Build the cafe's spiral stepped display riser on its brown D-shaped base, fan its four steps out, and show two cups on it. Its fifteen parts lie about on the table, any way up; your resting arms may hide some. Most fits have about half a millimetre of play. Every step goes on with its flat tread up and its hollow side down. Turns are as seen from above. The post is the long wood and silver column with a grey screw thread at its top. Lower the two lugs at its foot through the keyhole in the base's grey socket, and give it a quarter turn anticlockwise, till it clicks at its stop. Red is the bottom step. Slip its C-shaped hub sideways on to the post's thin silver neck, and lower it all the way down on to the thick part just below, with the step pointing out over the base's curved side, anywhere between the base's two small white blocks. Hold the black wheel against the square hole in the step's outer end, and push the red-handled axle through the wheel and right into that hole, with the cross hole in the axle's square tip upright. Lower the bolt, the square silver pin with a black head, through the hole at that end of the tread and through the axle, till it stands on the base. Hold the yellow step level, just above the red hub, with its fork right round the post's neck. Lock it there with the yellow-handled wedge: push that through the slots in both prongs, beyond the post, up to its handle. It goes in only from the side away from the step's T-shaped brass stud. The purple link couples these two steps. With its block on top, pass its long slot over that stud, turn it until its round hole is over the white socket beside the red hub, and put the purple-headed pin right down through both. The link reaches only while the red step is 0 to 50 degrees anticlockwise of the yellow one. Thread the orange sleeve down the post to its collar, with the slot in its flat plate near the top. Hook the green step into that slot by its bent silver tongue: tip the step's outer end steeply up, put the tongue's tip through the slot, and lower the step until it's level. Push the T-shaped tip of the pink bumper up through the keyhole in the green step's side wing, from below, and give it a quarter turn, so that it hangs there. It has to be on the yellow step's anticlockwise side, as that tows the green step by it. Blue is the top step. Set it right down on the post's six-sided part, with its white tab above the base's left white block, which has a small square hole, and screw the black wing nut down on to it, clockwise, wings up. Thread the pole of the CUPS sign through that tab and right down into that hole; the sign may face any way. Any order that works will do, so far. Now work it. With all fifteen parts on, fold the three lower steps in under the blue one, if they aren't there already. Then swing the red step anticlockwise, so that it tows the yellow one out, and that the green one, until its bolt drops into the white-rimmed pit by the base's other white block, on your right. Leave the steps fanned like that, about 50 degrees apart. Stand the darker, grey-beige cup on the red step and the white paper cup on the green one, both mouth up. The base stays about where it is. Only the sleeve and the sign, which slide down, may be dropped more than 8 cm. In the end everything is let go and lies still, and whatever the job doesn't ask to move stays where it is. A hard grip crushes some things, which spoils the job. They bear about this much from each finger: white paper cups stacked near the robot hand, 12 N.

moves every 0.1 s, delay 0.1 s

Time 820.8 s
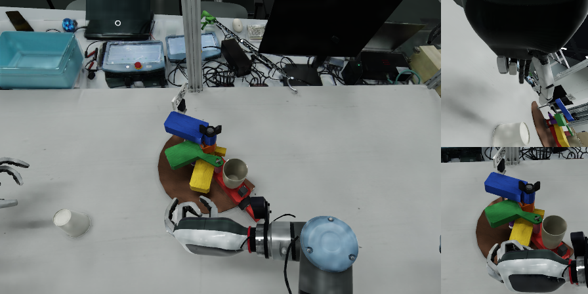C560 R488660297473567569407500464076 L371664309597506524525477406105

R483503496
R483502496
R483503496
R483503496501500500500
R484503496
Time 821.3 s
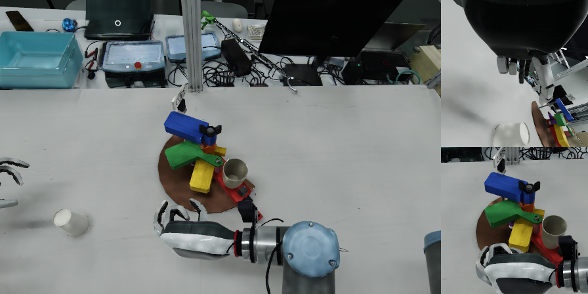C560 R481662295474567569406500465076 L371664309597506524525477406105

R486502496
R486503496501501501500
R485503496
R483503496
R483502496
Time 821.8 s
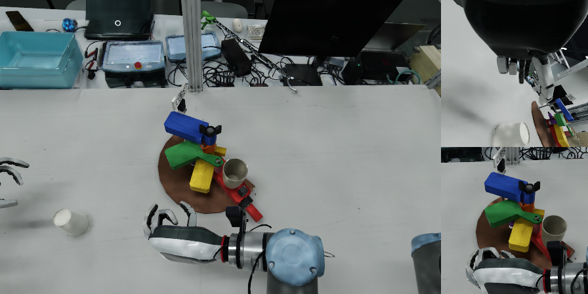C560 R474663294474566571406500465076 L371664309597506524525477406105

R483503496
R483503496
R483503496501500500500
R486502496
R486502496
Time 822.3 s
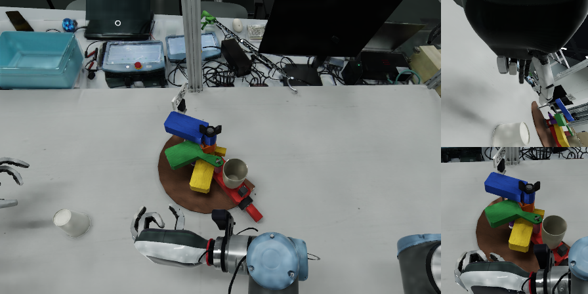C560 R467664292474565571406500465076 L371664309597506524525477406105

R485502496
R483502496501501500500
R483502496
R483502496
R483503496
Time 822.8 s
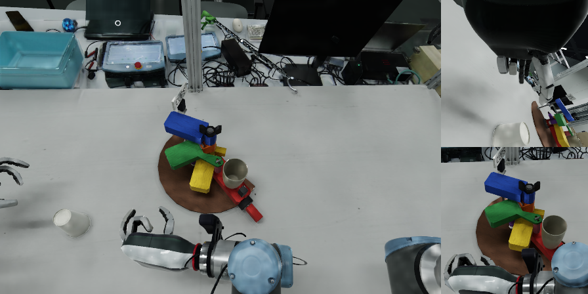C560 R461665291475564572406501466076 L371664309597506524525477406105

R483502495501500501500
R485502496
R486502496
R485502497
R483502496
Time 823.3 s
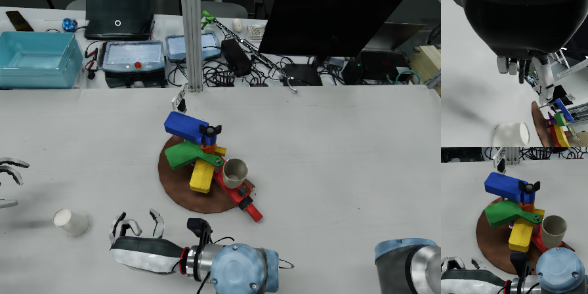C560 R454667289474564573406500466076 L371664309597506524525477406105

R482502496501501501500
R482502495
R483502495
R483502496
R485502496
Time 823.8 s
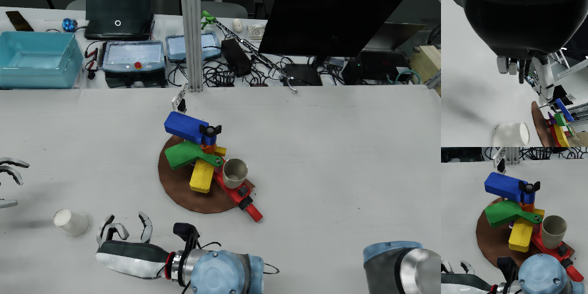C560 R447668287474563574406500467076 L371664309597506524525477406105

R485501496
R485501496501500500500
R483502496
R482502496
R482502495501500501500
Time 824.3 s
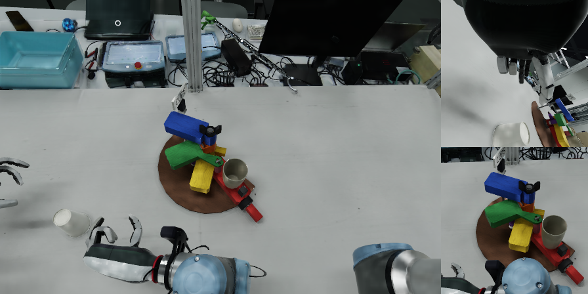C560 R440669286475562574406501467076 L371664309597506524525477406105

R483502496
R483502495
R485501497
R485501496501501500500
R485502496
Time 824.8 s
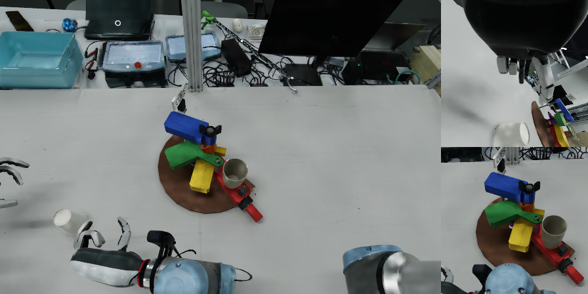C560 R433670284474561575405500467076 L371664309597506524525477406105

R483502495
R482501496
R483501496
R483502496501500501500
R483502495
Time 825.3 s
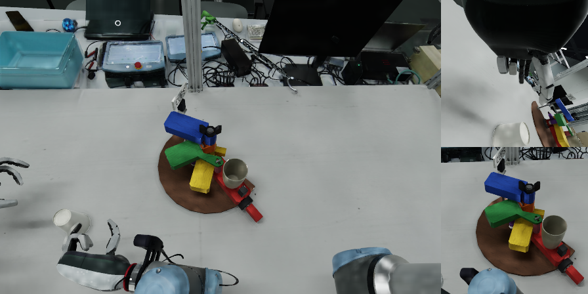C560 R427671283475561575405501468076 L371664309597506524525477406105

R485502496
R485501496
R484501496501501501500
R482501495
R482501495
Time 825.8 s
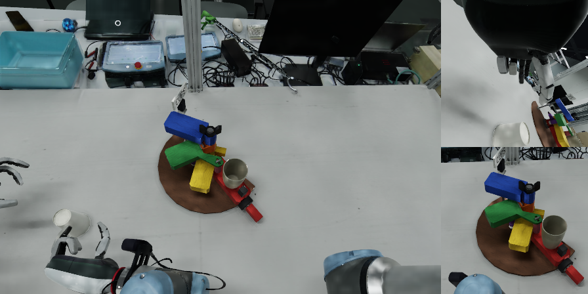C560 R420672281475559576405500469076 L371664309597506524525477406105

R483502496
R483502496
R483502496
R485501496501500500500
R485502498
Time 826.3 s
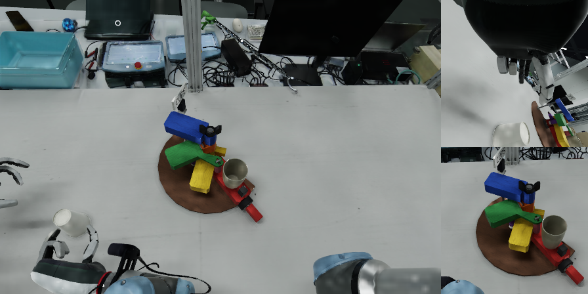C560 R413674280475559577405500469076 L371664309597506524525477406105

R485503499
R484504500500501501500
R485503500
R486503500
R487502500
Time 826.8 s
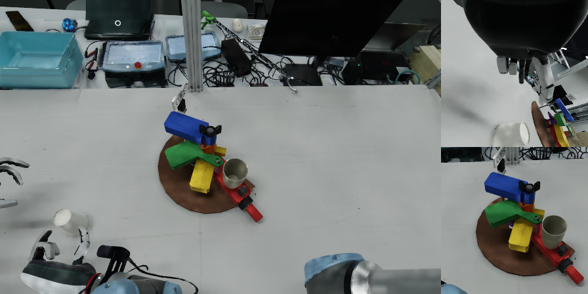C560 R407676280476558578405500470076 L371664309597506524525477406105

R488502500501500500500
R490501500
R493502503
R495502504
R496503505
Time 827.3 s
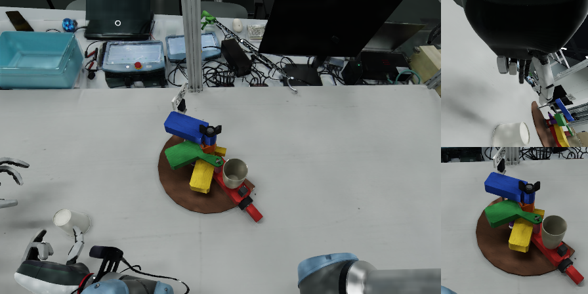C560 R403677280476558578405501470076 L371664309597506524525477406105

R497502506
R497502505
R497501505
R497501504
R497500504
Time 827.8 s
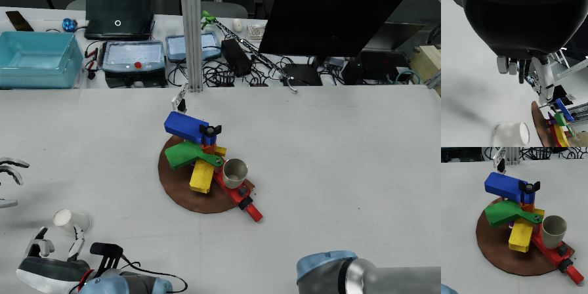C560 R402679282476558578405501470076 L371664309597506524525477406105

R498500504
R498500504
R498500503
R498500503
R498500503
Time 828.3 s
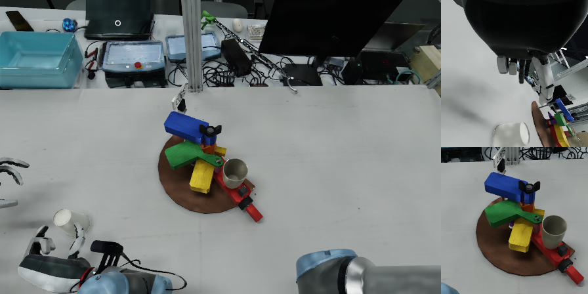C560 R401680283476558578405501470076 L371664309597506524525477406105

R498500503
R498500503
R497500503
R498500504
R498500503
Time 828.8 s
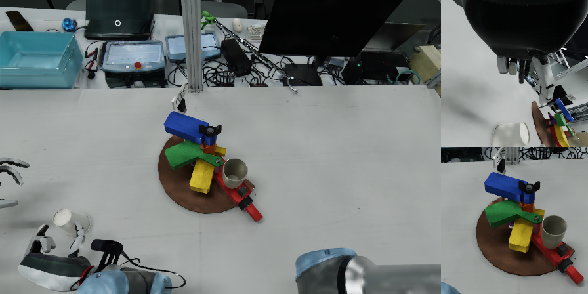C560 R401681284476558578405501470076 L371664309597506524525477406105

R498499503
R498500503
R498499503
R499499502
R499498501
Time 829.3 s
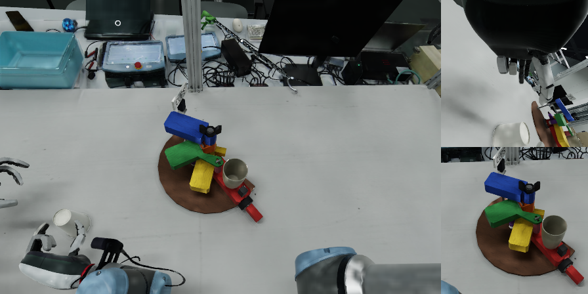C560 R401681285476558578405501470076 L371664309597506524525477406105

R499498501
R499498501
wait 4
R499503503
R498505506
R497507508
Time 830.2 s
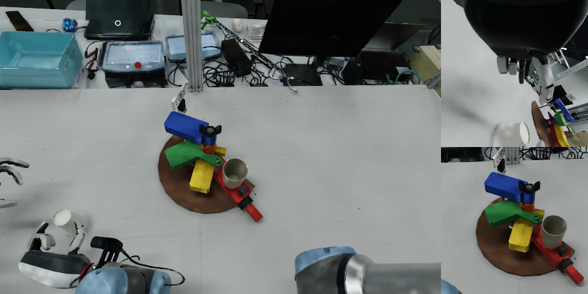C560 R400681286476558578405500470076 L371664309597506524525477406105

R498506507
R498506507
R499505506
R499504505
R499503504
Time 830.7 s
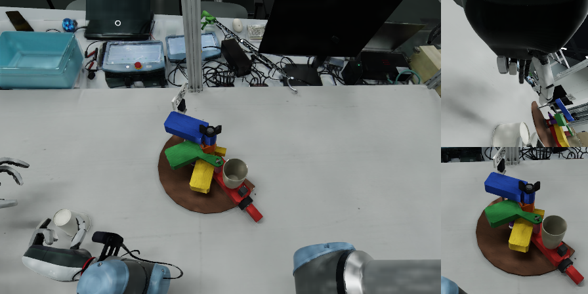C560 R399683289476558578405500470076 L371664309597506524525477406105

R499504504
R499504504
R499504504
R499503504
R499503503
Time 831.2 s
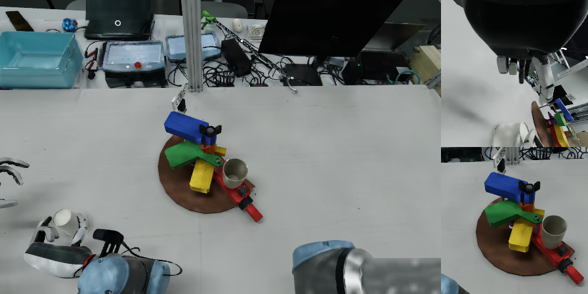C560 R399685290476558578405500470076 L371664309597506524525477406105

R499502503
R499502502
R499502503
R500503502
R500503502
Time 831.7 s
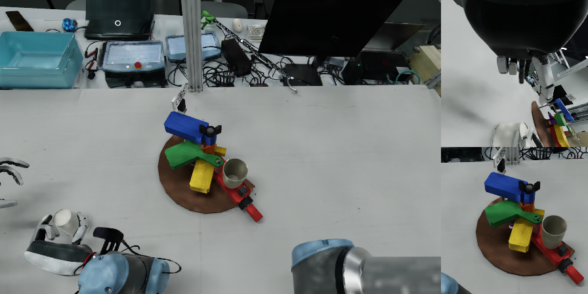C560 R398686292476558578405500470076 L371664309597506524525477406105

R500502502
R500503502
R499502503
R499503502
R500502503
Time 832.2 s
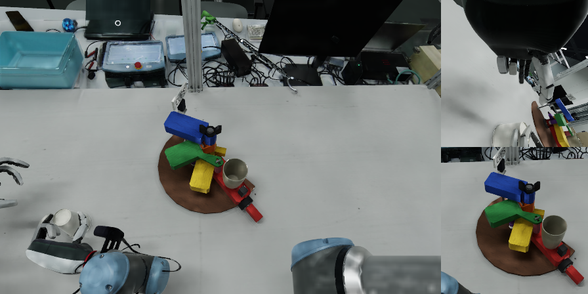C560 R398686293476558578405500470076 L371664309597506524525477406105

R500502502
R500502502
R500502501
hold
hold
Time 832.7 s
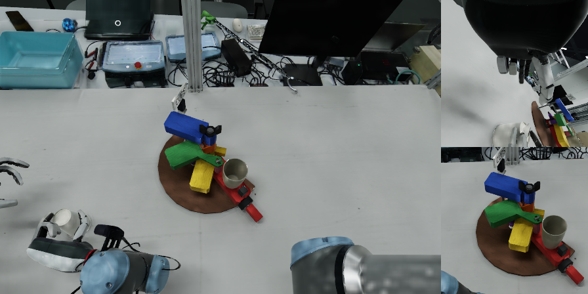C560 R398687293476558578405500470076 L371664309597506524525477406105

hold
R500501499500500500492
R499502499500500500492
R499503499
R499503498
R499503498
R498503498
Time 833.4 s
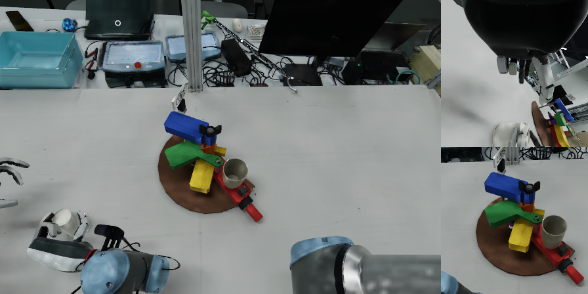C560 R398688293476558578405500470069 L371664309597506524525477406105

R498503497
R498502497
R499502497
R499502498500500500491
R500501498500500500491
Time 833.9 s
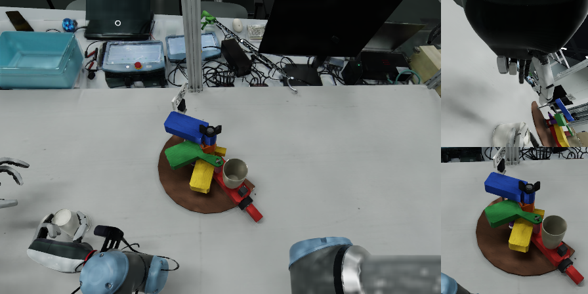C560 R397689293476558578405500470067 L371664309597506524525477406105

hold
hold
hold
hold
R500500499500500500494
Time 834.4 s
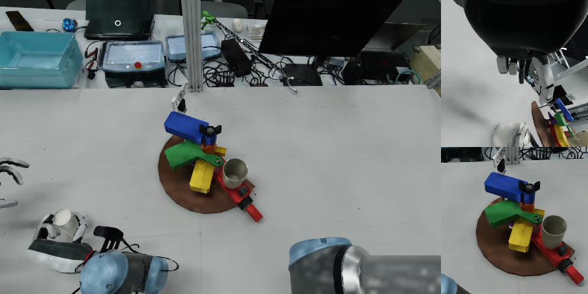C560 R397689293476558578405500470059 L371664309597506524525477406105

R500501500500500500494
R501501500
hold
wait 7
R500492500
R500485500
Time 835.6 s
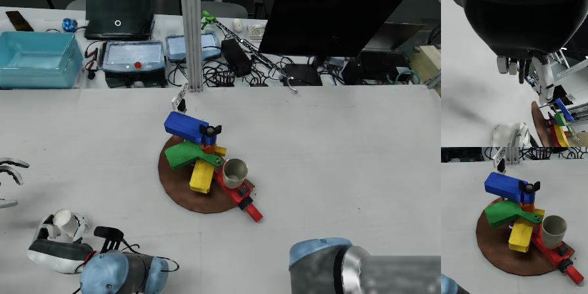C560 R397689293476557578405500470054 L371664309597506524525477406105

R500479500
R500479501
R500486502
R500493502
hold
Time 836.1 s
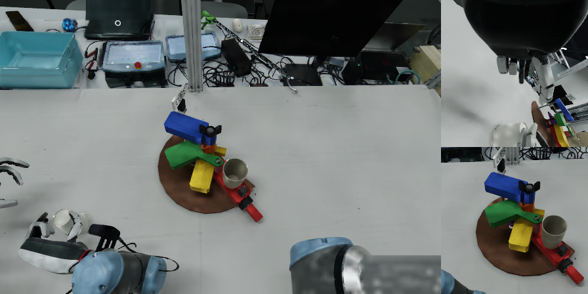C560 R397681292475558578405500470054 L371664309597506524525477406105

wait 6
R500502500500500500509
R500505499500500500509
R500507499
R500508499500500500506
R500507499500500500506
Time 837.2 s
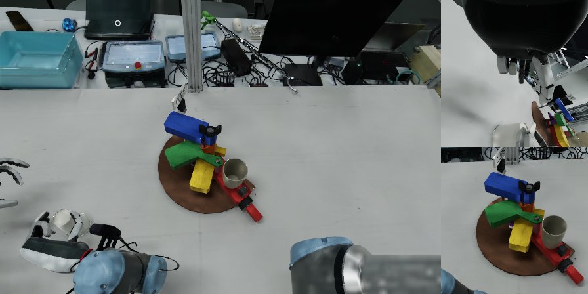C560 R397683293476558578405500470054 L371664309597506524525477406105

R500507498500500500505
R499506498
R499506498
R500505498
R499502498
